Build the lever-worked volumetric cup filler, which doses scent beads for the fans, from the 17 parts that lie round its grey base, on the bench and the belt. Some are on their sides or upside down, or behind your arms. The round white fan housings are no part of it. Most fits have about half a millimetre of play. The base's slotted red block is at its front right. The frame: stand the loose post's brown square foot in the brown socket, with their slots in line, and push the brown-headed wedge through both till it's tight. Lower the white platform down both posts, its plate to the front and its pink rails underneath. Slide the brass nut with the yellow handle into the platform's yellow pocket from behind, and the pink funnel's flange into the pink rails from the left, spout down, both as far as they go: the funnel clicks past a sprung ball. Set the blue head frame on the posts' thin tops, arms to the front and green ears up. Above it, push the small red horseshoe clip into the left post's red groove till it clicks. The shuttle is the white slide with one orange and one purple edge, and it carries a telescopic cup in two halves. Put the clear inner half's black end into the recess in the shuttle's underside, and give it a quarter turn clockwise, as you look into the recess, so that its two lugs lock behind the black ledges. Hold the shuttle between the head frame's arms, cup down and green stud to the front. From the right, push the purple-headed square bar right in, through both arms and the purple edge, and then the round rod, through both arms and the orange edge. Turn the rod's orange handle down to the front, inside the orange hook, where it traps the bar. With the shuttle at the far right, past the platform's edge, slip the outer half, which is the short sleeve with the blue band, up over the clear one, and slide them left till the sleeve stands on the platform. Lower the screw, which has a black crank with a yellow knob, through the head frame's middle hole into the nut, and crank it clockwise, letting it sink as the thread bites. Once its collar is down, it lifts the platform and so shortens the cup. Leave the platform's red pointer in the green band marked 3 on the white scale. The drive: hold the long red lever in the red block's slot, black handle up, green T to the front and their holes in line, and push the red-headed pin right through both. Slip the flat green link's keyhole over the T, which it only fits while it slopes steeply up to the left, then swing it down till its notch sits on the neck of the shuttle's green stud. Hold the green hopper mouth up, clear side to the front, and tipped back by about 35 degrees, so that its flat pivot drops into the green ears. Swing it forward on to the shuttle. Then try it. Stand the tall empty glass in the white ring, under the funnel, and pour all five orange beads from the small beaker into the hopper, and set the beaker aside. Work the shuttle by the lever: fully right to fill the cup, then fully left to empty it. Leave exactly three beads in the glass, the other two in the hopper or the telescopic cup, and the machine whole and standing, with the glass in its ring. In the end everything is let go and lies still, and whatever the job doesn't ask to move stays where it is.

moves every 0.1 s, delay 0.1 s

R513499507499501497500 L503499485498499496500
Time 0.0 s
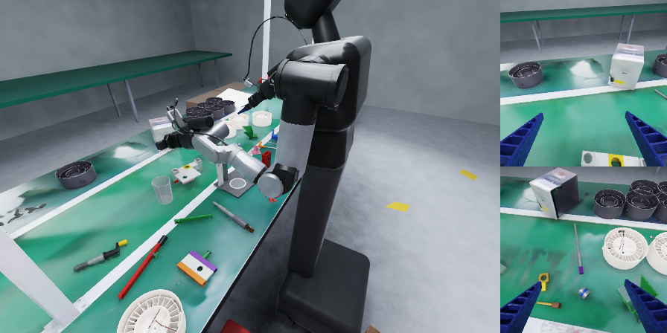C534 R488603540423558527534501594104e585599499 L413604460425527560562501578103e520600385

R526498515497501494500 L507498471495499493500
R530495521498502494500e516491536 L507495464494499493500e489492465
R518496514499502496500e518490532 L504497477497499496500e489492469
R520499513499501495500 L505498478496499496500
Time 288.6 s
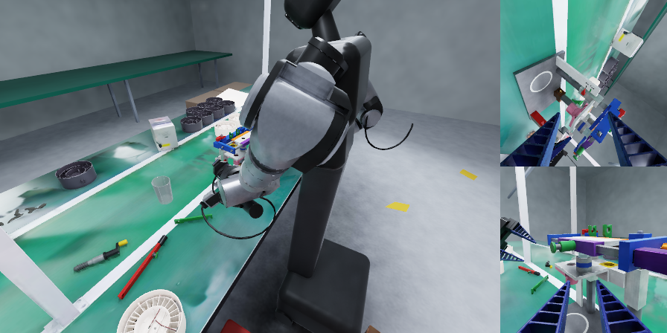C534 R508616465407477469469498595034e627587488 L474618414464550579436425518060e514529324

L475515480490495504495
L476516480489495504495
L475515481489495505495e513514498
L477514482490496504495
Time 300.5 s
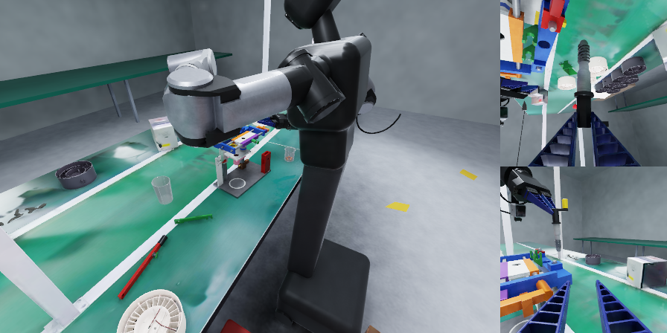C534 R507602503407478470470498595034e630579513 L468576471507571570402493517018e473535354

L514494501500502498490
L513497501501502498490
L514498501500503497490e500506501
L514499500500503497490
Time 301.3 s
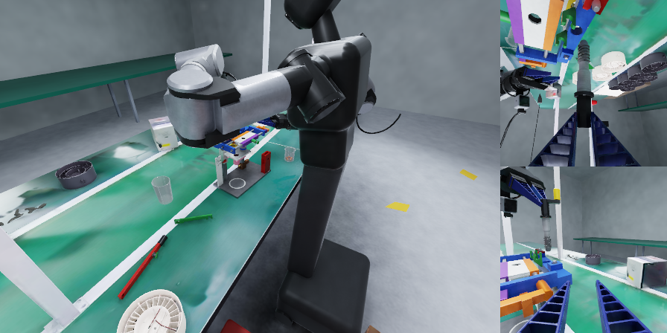C534 R507602503407478470470498595034e630579513 L479573471516570570403499523018e473536355

L505505500500501499490
L506505500
L506505500500501499490
L504503500
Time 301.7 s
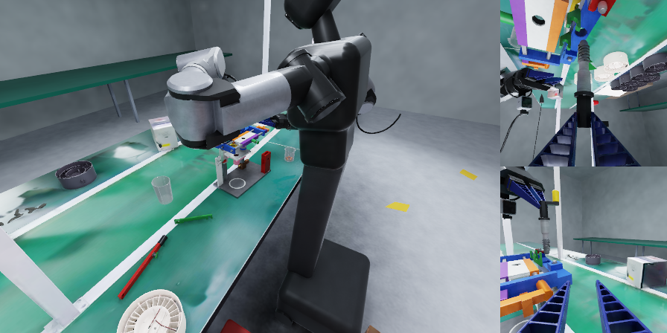C534 R507602503407478470470498595034e630579513 L481575471517570569403500524018e473537355

L502502500
hold
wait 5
L500503500
L499505500
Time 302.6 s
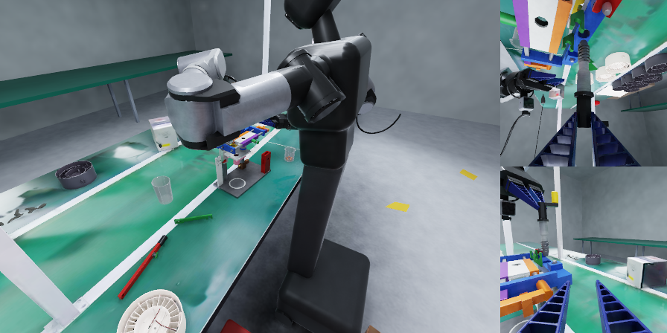C534 R507602503407478470470498595034e630579513 L481576471518570569403500524018e473537355

L499506499501501500490
L499506500
L499506500
L499506500
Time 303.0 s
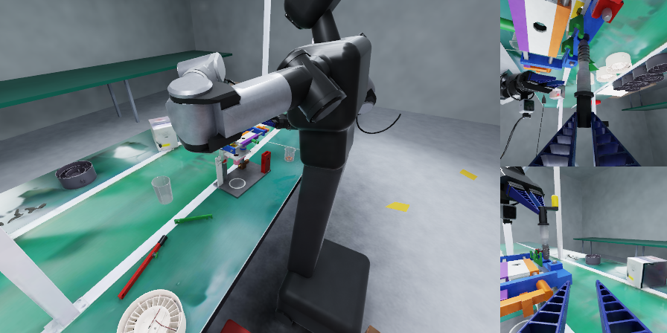C534 R507602503407478470470498595034e630579513 L481578471518569570403500525018e474538354

L499506500
L499505500
L499505500
L499506500
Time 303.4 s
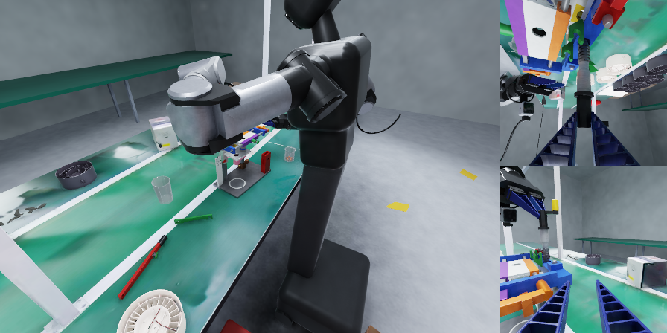C534 R507602503407478470470498595034e630579513 L481580471518569570403500525018e474540354

L499507499
L499506499
L499506500
L499507500
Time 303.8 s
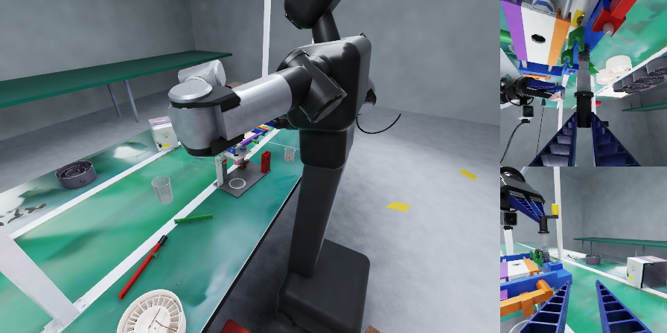C534 R507602503407478470470498595034e630579513 L481583471518569570403500525018e474541354

L499506500
L499506500
L499507500
L499506500
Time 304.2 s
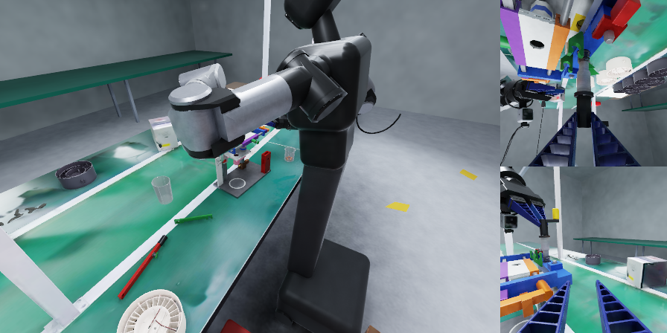C534 R507602503407478470470498595034e630579513 L481585471518569570403500525018e474542354

L499506500
L499507500
L499507499
L499506500
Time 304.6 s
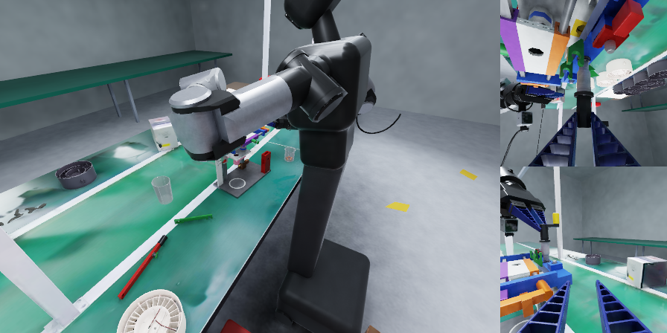C534 R507602503407478470470498595034e630579513 L481588471518569570403500525018e475543354

L499507500
L499506500
L499506500
L499507500
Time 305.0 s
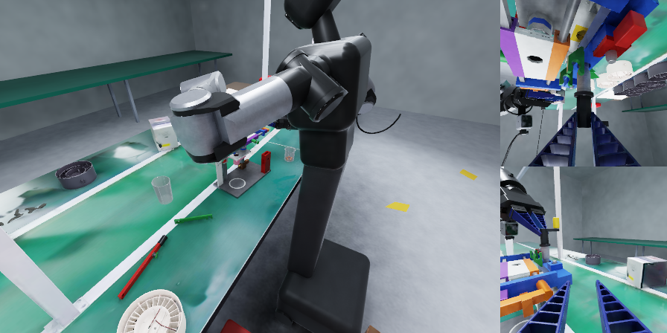C534 R507602503407478470470498595034e630579513 L481590471518569570403500525018e475544354

L499507499
L499506499
L499507500
L499506500
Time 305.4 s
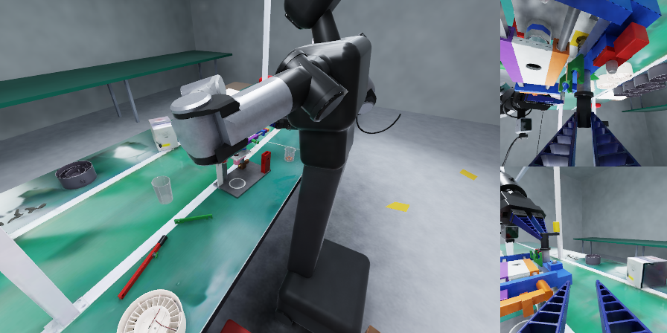C534 R507602503407478470470498595034e630579513 L481593471518569570403500525018e475546354

L499506500
L499507500
L499507500
L499506500
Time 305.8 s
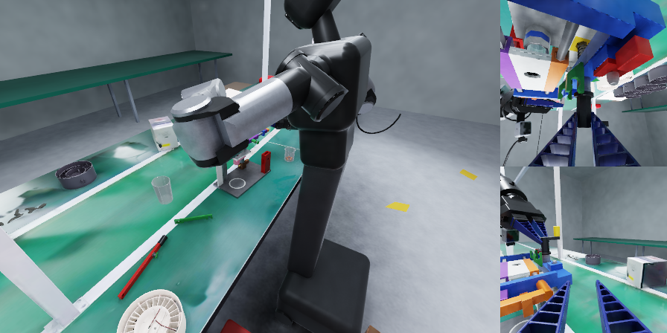C534 R507602503407478470470498595034e630579513 L481596471518569570403500525018e476547354

L499505500
L499505500
L499505500
L499503499
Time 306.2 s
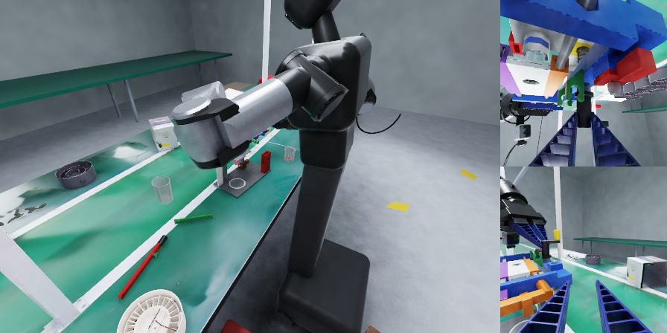C534 R507602503407478470470498595034e630579513 L481598471518569570403500525018e476548354

L499501499
L499500500
hold
L499500500500501501514
L499500500500501501510
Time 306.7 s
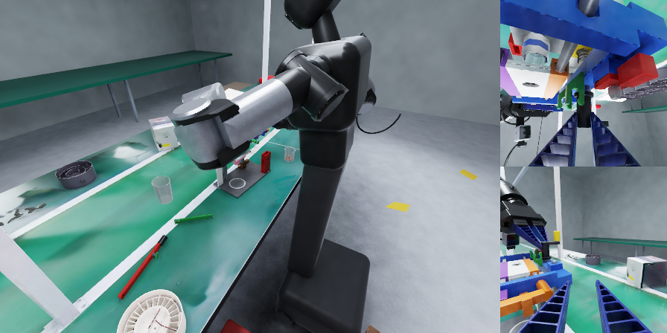C534 R507602503407478470470498595034e630579513 L481598471518569570403500526020e476548354

L499500500500500500507
L500500499
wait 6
R494490495505498495500 L495493493500499500500
R489480490511496489500 L491485487
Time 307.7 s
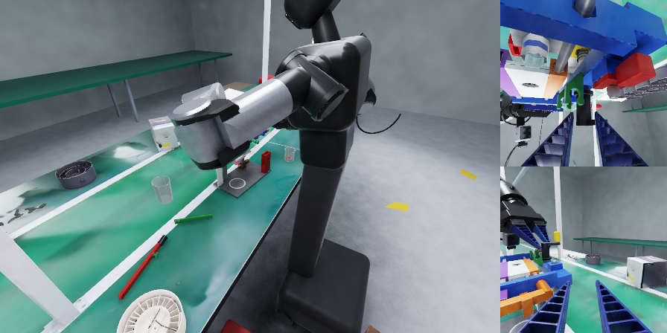C534 R506601503407480470469498595034e630577514 L481597470518569570403500526028e476547353

R487473486513494489482 L484483487501496502500
R487475484512495489482 L479485488501494503500
R487478484511495489475 L474487491502492504500
R489481484511494489483 L468488494503490505500
